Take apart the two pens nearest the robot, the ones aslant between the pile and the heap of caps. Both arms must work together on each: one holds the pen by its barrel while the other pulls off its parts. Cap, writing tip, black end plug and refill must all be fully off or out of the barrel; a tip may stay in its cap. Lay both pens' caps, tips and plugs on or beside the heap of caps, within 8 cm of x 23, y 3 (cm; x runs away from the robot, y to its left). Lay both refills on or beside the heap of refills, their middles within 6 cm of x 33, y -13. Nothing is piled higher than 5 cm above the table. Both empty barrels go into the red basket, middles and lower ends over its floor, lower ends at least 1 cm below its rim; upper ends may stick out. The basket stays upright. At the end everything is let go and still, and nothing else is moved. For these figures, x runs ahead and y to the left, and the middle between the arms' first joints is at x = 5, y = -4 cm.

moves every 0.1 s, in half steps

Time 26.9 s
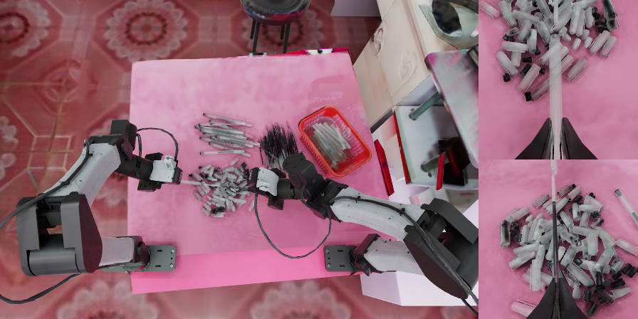C571 R506699297420558510513501599001 L453701303560580495489502401009

R514506489
R514506489
R510504492
R505502495
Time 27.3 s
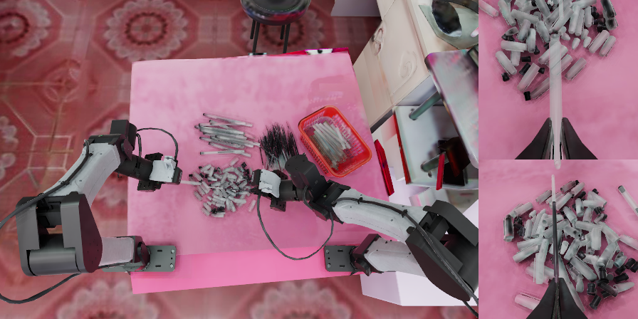C571 R507700295420559509512501599001 L453701303560580494489501401009

hold
hold
hold
hold
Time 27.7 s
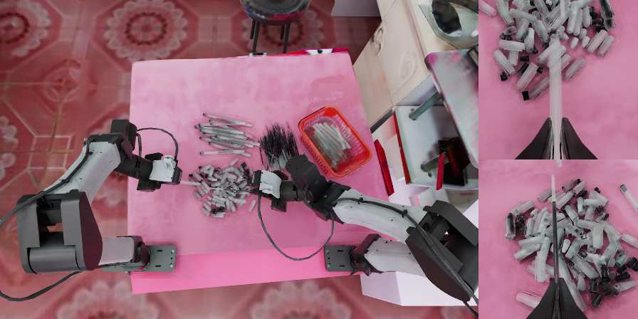C571 R508700295420559509511501599001 L453701303560580493489500401009

hold
hold
R513500507502516502500
R526502511504532503500
R537504518505548505500
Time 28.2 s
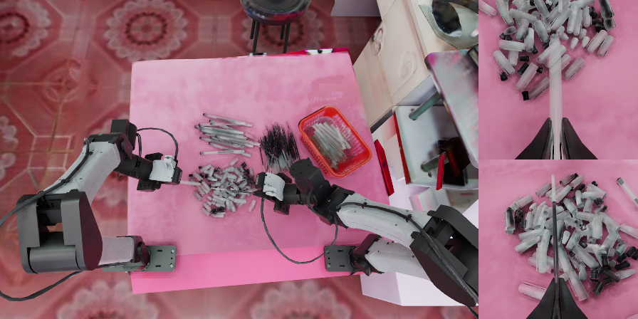C571 R511701294420559514518501598001 L453701303560580493489500401009

R537498530507556505500
R535494538509560508500
R535492542508564510500
R539492542508566510500
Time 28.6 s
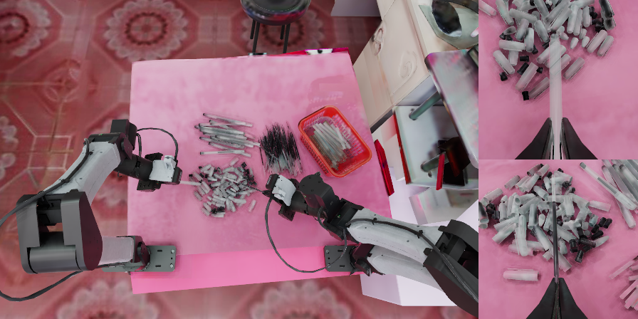C571 R518703296426558534541498591001 L453701303560580493489500401009

R541490541508566510500
R542488543510568510500
R544488543510568510500
R549490542510570510500
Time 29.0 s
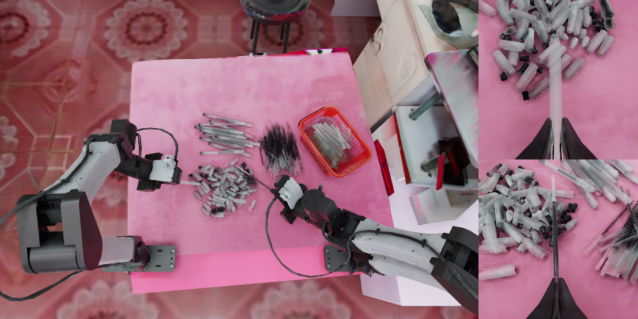C571 R524704298437556554563496578001 L453701303560580493489500401009

R553488543510570512500
R555486541510572512500
R557486540512572513500
R556490536512572513500
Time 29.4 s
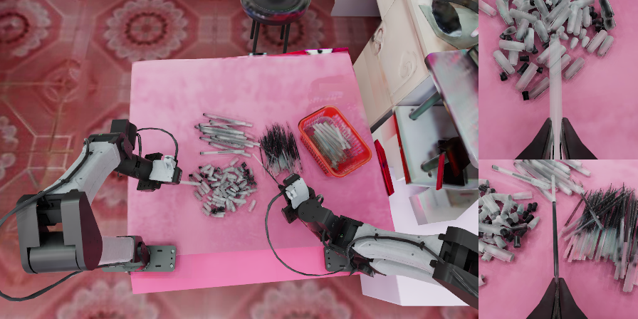C571 R530704301453552571582496557001 L453701303560580493489500401009

R559498532510572510500
R557508530509564508500
R549508528511554508500
R534502523511540508500
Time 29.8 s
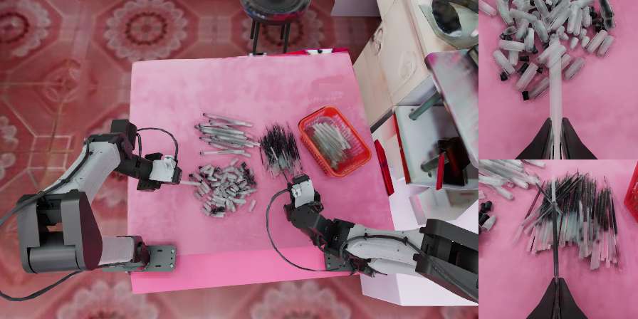C571 R537708303471551581593495536001 L453701303560580493489500401009

R519500518510526510500
R509498514510518510500
R508504510509514508500
R508506510509512506500
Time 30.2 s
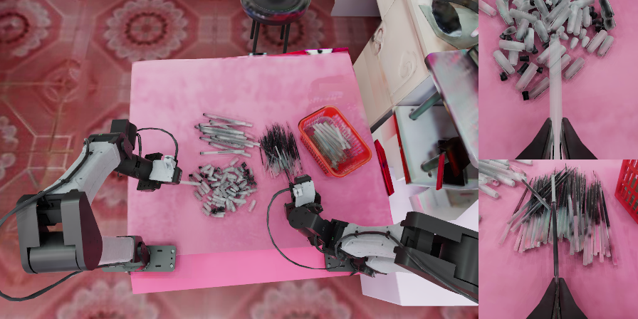C571 R538710304475550583595497531001 L453701303560580493489500401009

R506504509509512506500
R504504509509510506500
R502496509509510506500
R502492509509510506500
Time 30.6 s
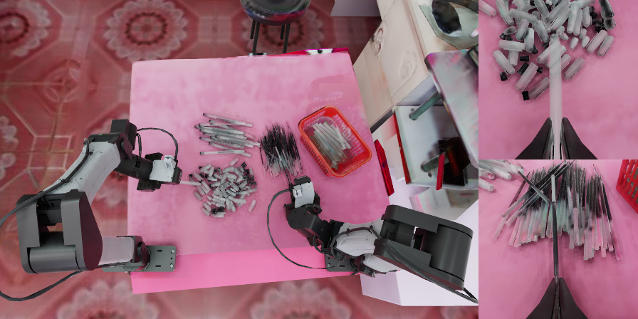C571 R538712304475550583595497530001 L453701303560580493489500401009

R504488509509510506500
R507490507507510504500
R507494505508510502500
R509496506506510501500
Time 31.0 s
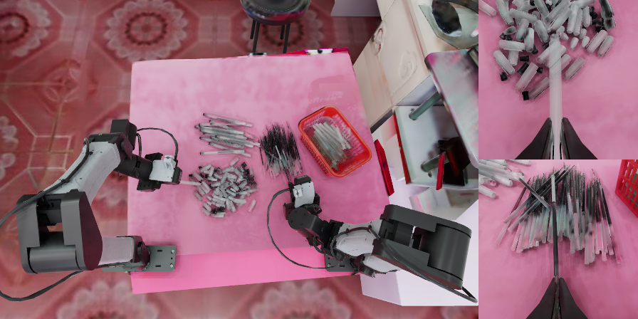C571 R538712305475548584596498529001 L453701303560580493489500401009

R507496505506508501500
R505494505504506501500
R502496502
hold
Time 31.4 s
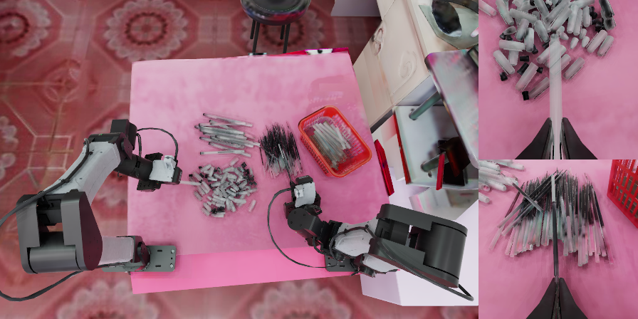C571 R539711305478546586597498526001 L453701303560580493489500401009

hold
hold
hold
R498502500500498500526
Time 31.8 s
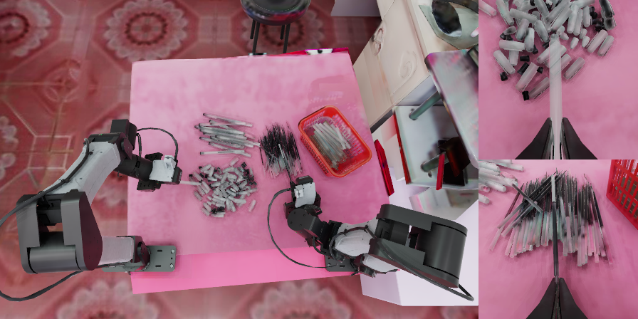C571 R539711305478546586597498526006 L453701303560580493489500401009

R498502500498498500526
R498500500500498500515
hold
hold
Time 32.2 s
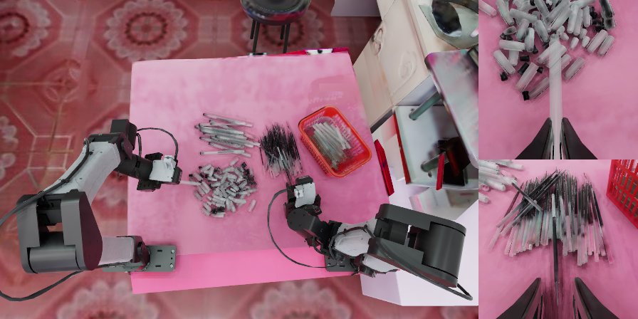C571 R539711305478546586597498526026 L453701303560580493489500401009

hold
R494476499
R490452498
R480448496498488500500 L521500496
R475468491495478493500 L542500492
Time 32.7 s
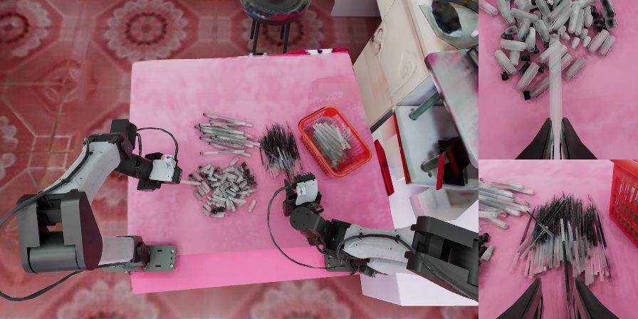C571 R536702306473542587596504528026 L454701303560580493489500401009

R477504483492464480500 L559500489
R469516482490454478500 L569498483
R457508481491448484500 L568496487
R449504480493444486500 L567496489498494498493
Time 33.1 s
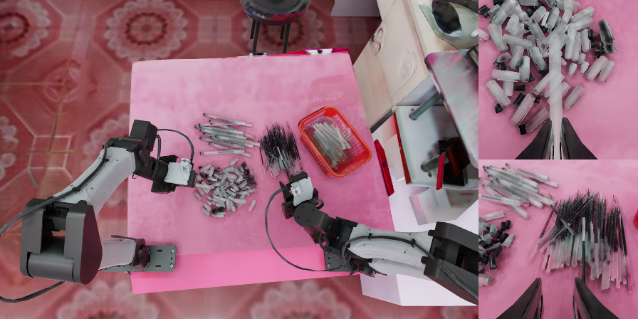C571 R532702304461547579589499545026 L464701301559581491486500401009

R442502474494440489500 L567496491499494496493
R438498475494440491500 L567496489499492496493
R431490476495438495500 L567496489501492496493
R429486476496438497500 L569494491501492496493
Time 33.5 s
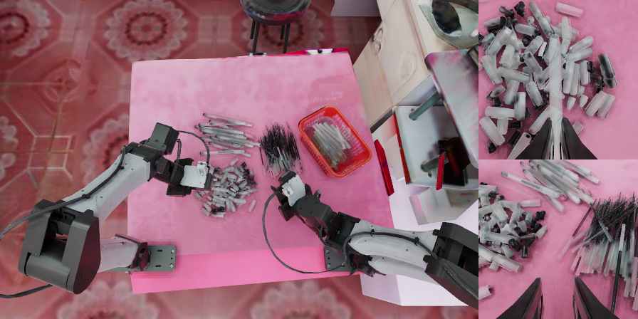C571 R525702302444552565575497566026 L475701299559580490486498401009

R430488474497438495500 L545496497503492496493
R432494470495436493500 L524498501502492498493
R434494471493436493500 L505498503502494498493
R437494469493436495500
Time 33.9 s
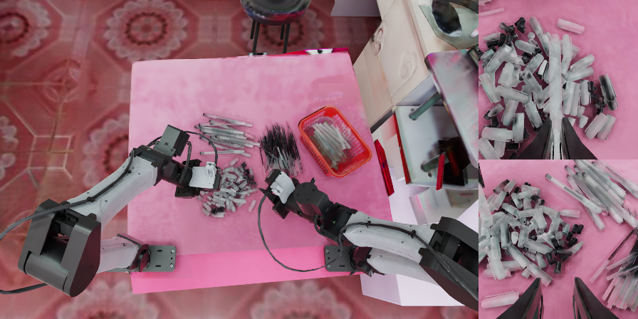C571 R516701300431554547555497584026 L479701298560579490488497401009

R439496468493436495500
R442498464493436495500
R443498466493438495500
R447498467493438495500
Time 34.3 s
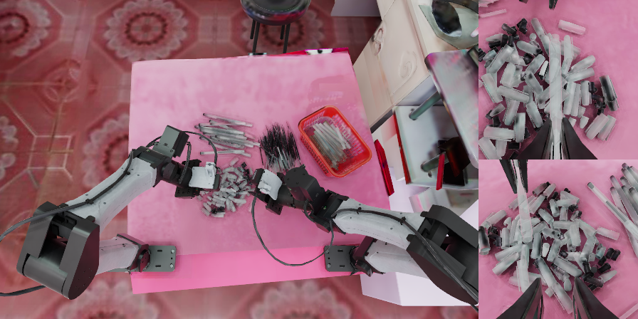C571 R506700298422557526530498595026 L479700298560579491488498401009

R447500471493450496500
R450502474495464497500
R464504477494476499500
R467504481496486499500
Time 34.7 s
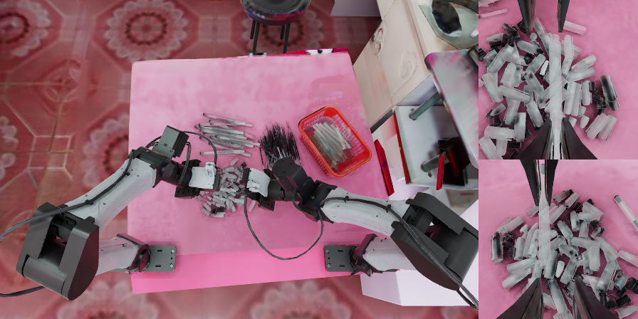C571 R500700297420559514517498599026 L479700298560579492488499401009

R466502485496488501500
R465502489496492501500
R468498496498494502500
R474496497
